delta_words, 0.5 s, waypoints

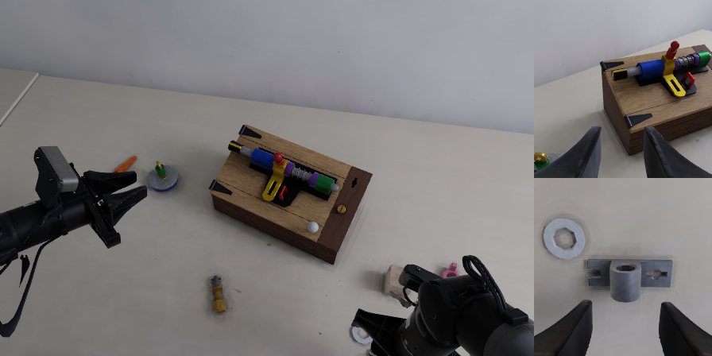R 189 627 142, -2 100 -1, 87 1 -49, 44. L -209 523 374, 76 24 61, 62 1 -78, 29. Camera 697, 0 80 60, 100 0 0

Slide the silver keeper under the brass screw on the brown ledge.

R down 6 away 2 tipaway 1 ccw 1 open 1 L right 0 tipaway 0 close 1
